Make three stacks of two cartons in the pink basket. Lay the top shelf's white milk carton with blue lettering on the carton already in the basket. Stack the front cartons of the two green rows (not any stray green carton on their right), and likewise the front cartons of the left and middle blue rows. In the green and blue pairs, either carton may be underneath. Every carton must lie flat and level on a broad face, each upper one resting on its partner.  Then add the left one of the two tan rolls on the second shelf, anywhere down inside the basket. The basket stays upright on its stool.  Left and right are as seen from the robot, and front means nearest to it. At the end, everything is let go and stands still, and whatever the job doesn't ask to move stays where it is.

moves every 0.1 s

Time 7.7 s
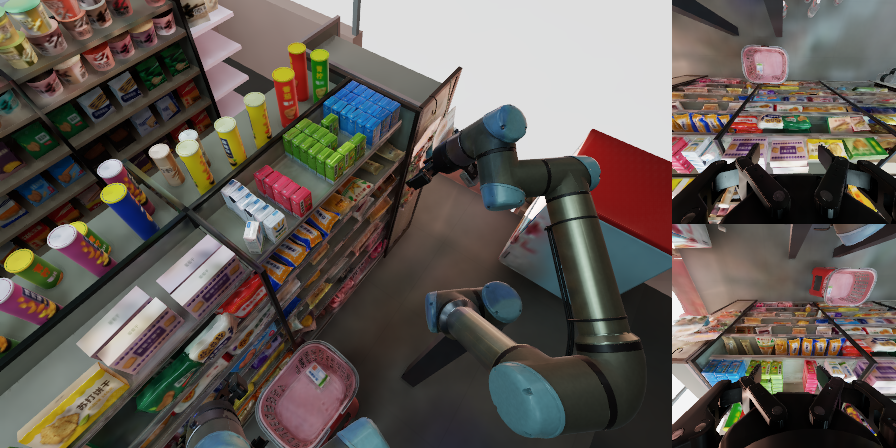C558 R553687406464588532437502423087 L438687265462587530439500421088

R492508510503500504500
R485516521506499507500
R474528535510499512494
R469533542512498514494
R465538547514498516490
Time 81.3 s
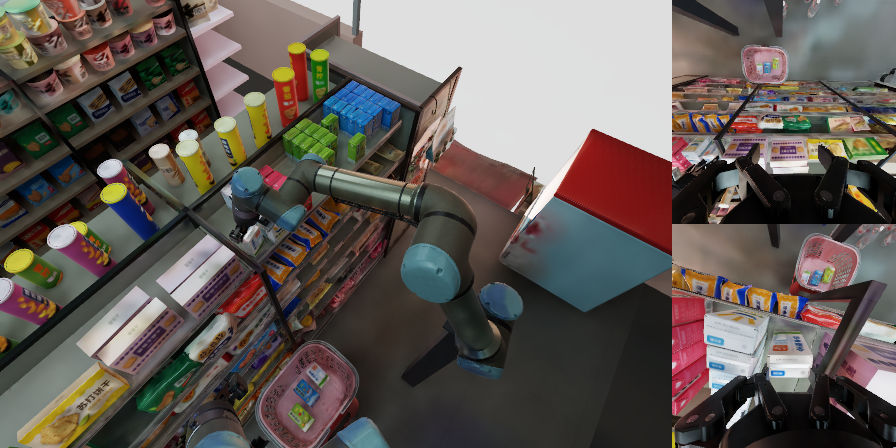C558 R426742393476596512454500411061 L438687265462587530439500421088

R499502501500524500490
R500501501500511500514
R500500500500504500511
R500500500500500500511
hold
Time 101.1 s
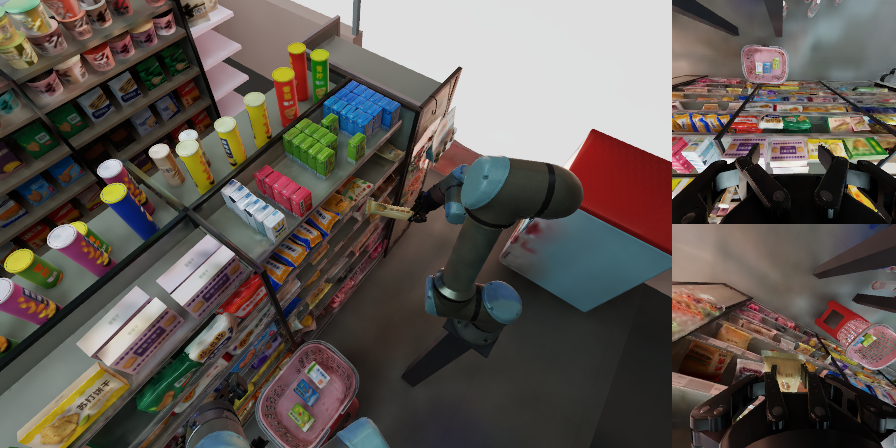C558 R571795440459591505486499401038 L438687265462587530439500421088

R459513451501462500490
R458515448500463500490
R457517445500463500490
R456521443500467500490
R456522442500469500490
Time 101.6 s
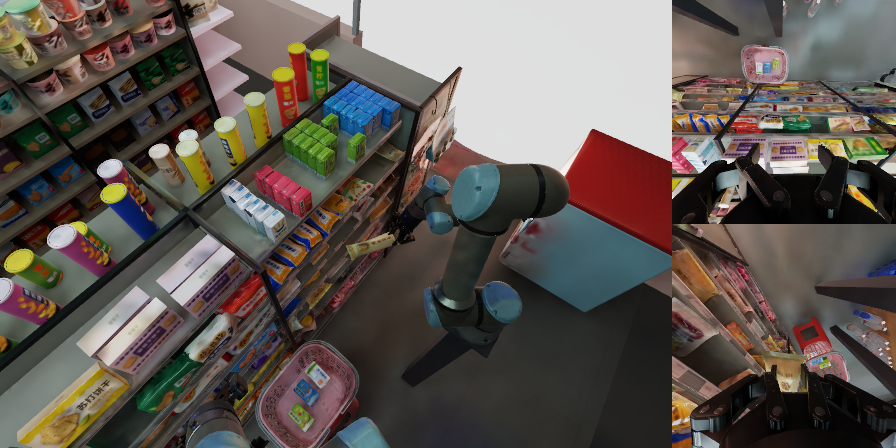C558 R552803416463591483542500409038 L438687265462587530439500421088

R458525442500474500490
R459526442500476500490
R461528442500481500490
R461529442500484500490
R462531442500487500490
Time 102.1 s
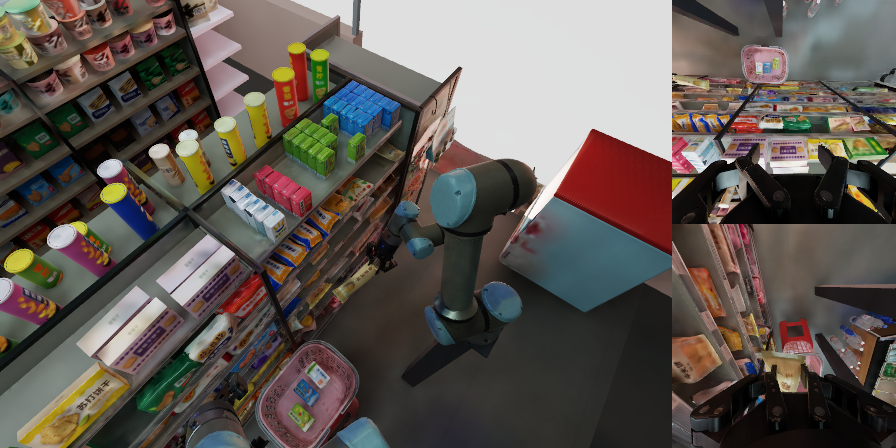C558 R533815390471591472569500428038 L438687265462587530439500421088

R461531442500488500490
R462531442500489500490
R462531443500489500490
R462533444500489500490
R463534444500489500490
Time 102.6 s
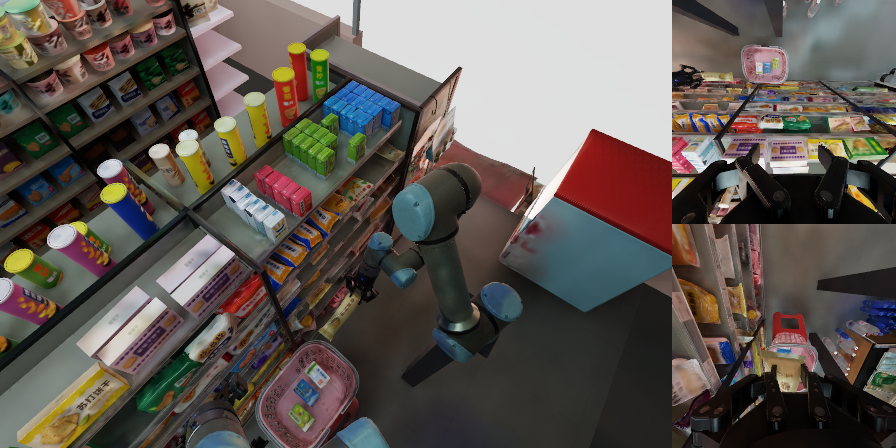C558 R516830364477591467581500442038 L438687265462587530439500421088

R464536444500490500490
R465536445500490500490
R465539446499490500490
R466540446499490500490
R467542447500491500490
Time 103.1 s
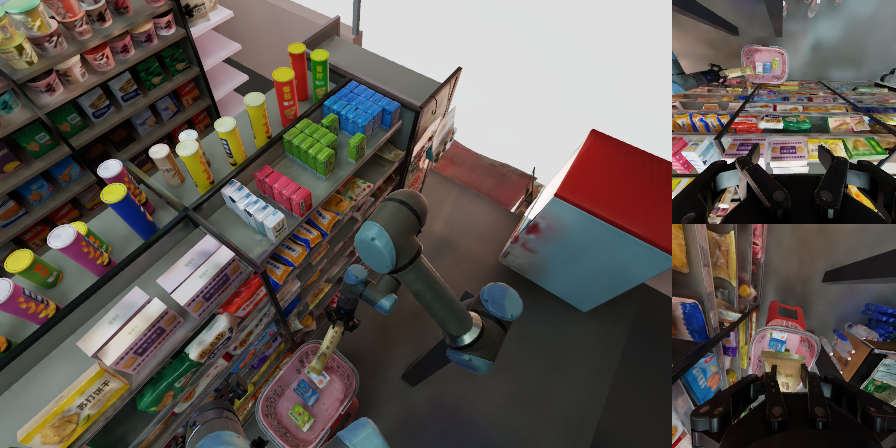C558 R500848339482591463589499455038 L438687265462587530439500421088

R468543448500492501490
R469545449500493501490
R470546449500493500490
R470547449500493500490
R471548450500492500490
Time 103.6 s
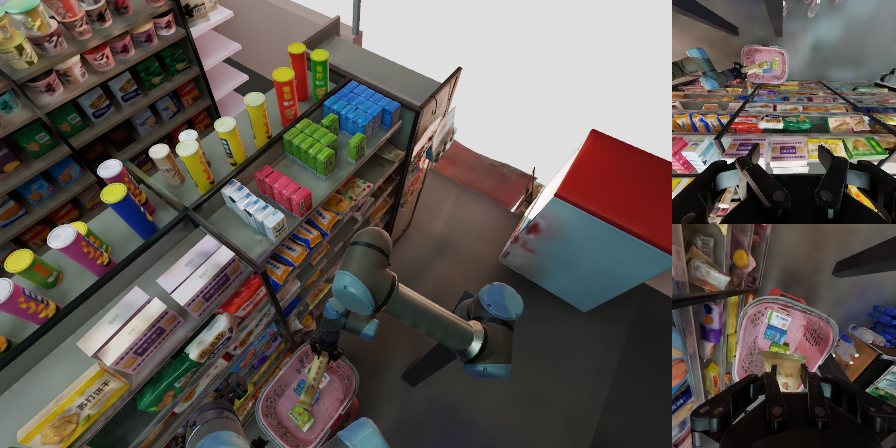C558 R486869315486591462594500466038 L438687265462587530439500421088

R473547451500493500490
R473546452500493500490
R478538461500495500490
R482531468500495500490
R491515483
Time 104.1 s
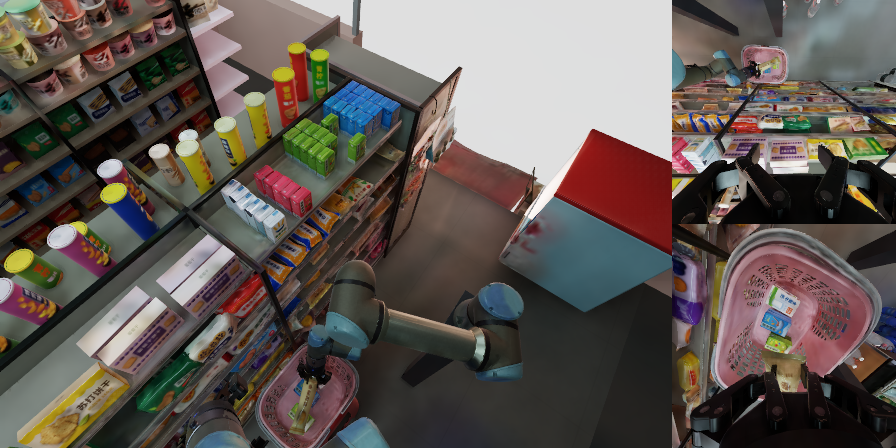C558 R475886297490591461597500475038 L438687265462587530439500421088

R496506493
hold
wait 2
R498512499
R497524497
R495546495
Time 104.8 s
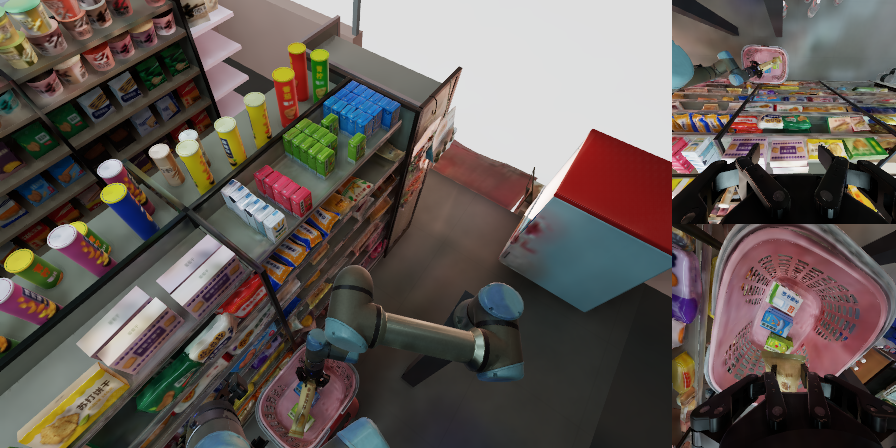C558 R474893296490591460597500476038 L438687265462587530439500421088

R495557494
R495568494
R496570494
R498570496
R499568497
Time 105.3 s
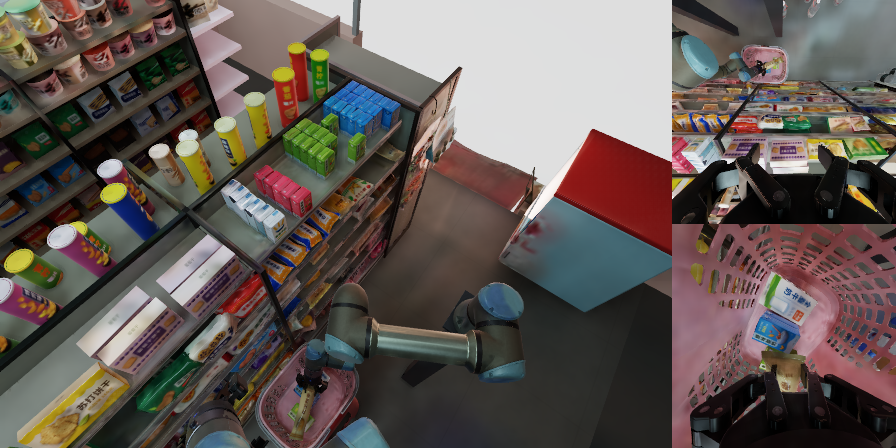C558 R472923294490591461597500476038 L438687265462587530439500421088

R501555499
R502544499
R502528499
R501521499
R501511500
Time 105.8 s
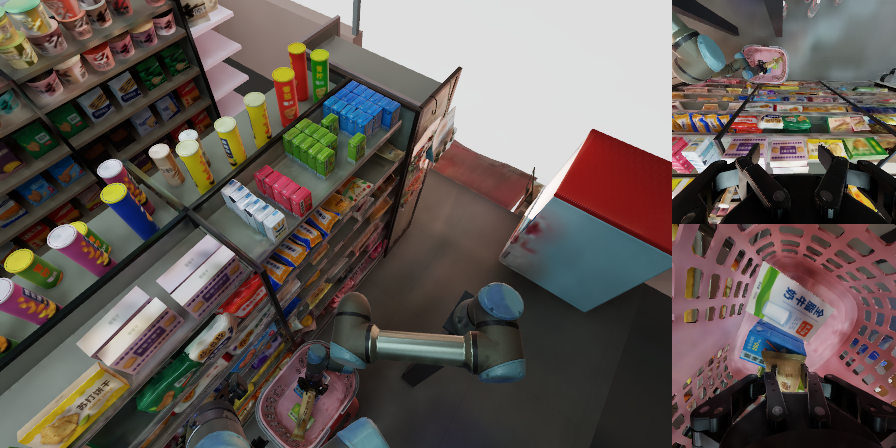C558 R472939294490591460597500476038 L438687265462587530439500421088

R501506500
R501502500500501499517
R501500500500501500517
R501500500500501500517
R501500499500500500510
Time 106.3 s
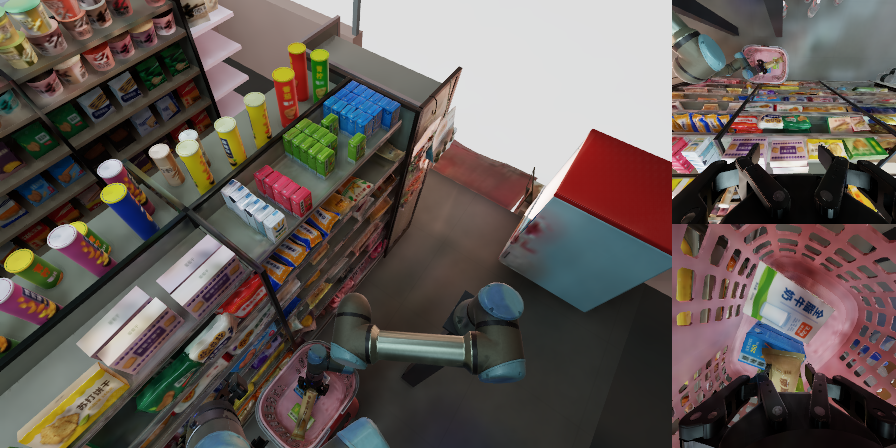C558 R472939294490591461597500475055 L438687265462587530439500421088

hold
hold
R500489500
R500478500
R499458500
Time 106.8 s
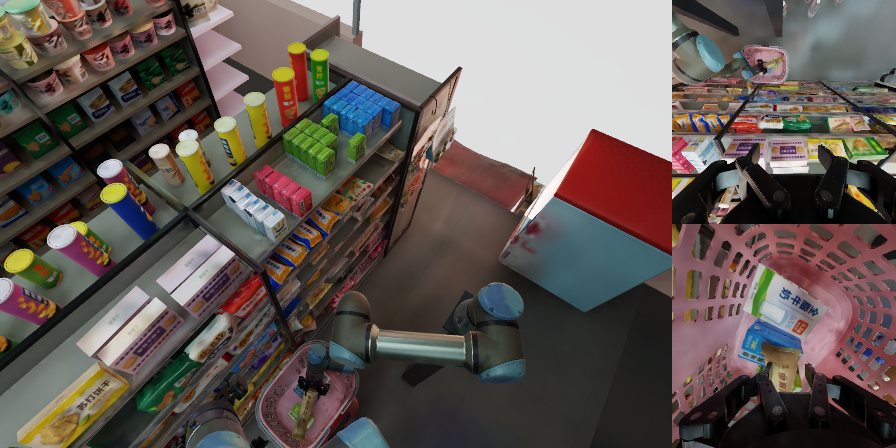C558 R473935293491591461597499475055 L438687265462587530439500421088

R497446501
R499436502
R499434503
R501432505
R502432507
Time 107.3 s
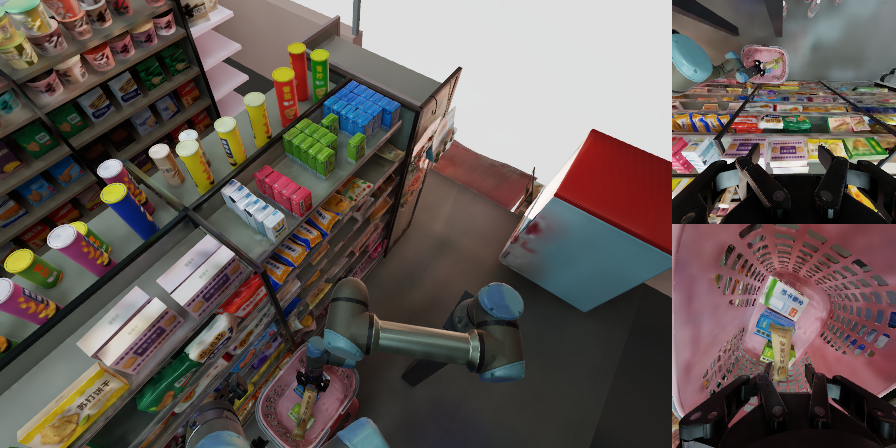C558 R474907294491591461597499475055 L438687265462587530439500421088

R504435508
R503437508
R502450506
R502460505
R501479503
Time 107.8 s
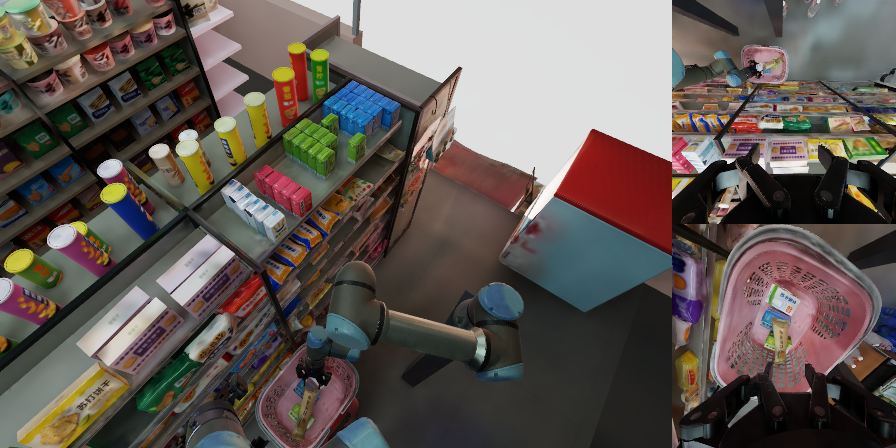C558 R475884297490591461597499475055 L438687265462587530439500421088

R500490501
R499498500
hold
hold
hold
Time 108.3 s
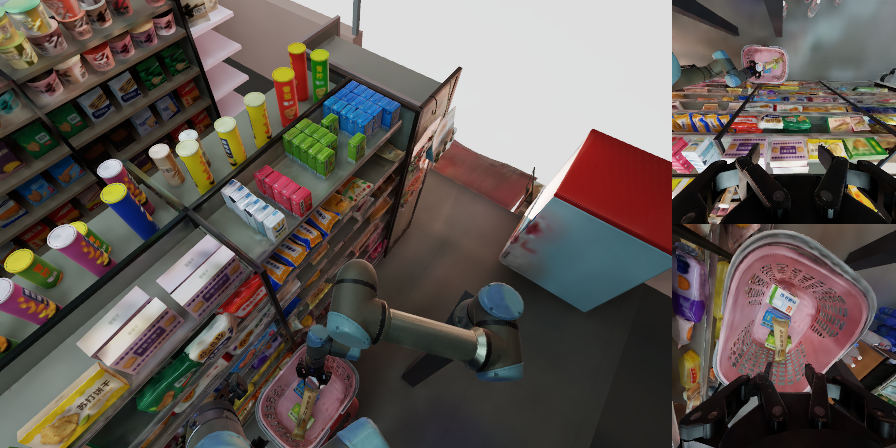C558 R475882297490591461597499475055 L438687265462587530439500421088

hold
hold
hold
hold
hold
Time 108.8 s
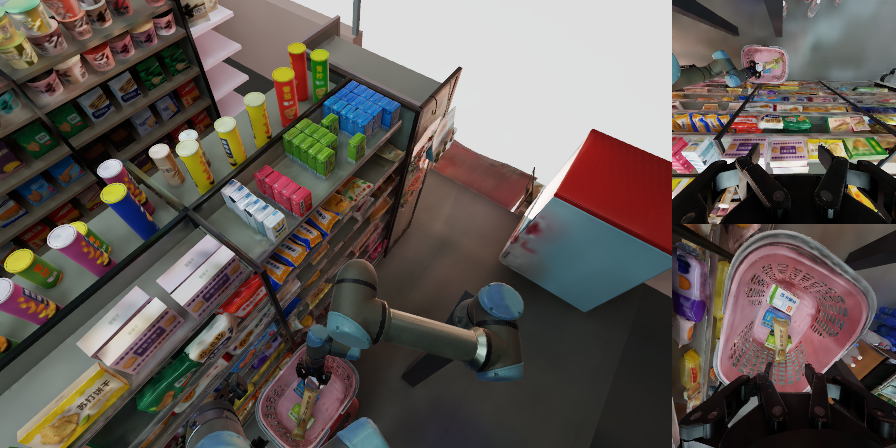C558 R475882297490591461597500475055 L438687265462587530439500421088

hold
hold
hold
hold
hold
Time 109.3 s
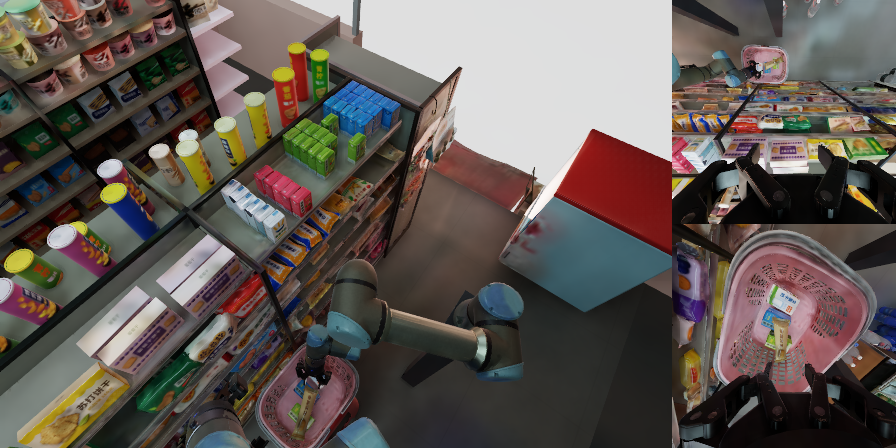C558 R475882297490591461597500475055 L438687265462587530439500421088

done
